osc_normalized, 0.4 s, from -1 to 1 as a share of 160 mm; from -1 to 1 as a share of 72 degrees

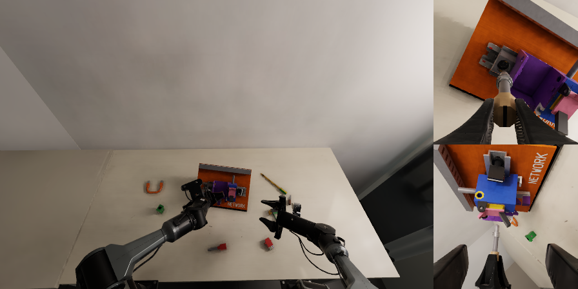R 263 -177 182, 56 70 -44, -67 8 -73, 69. L 321 58 195, 67 -11 -73, 21 -92 33, 20. Camera -52 34 926, 67 -2 -74, -1 -100 2

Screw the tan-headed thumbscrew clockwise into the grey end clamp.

[0.000, 0.001, 0.002, 0.000, 0.000, 0.000, -0.40, 0.101, -0.030, -0.118, -0.044, 0.019, 0.071, 1.00]
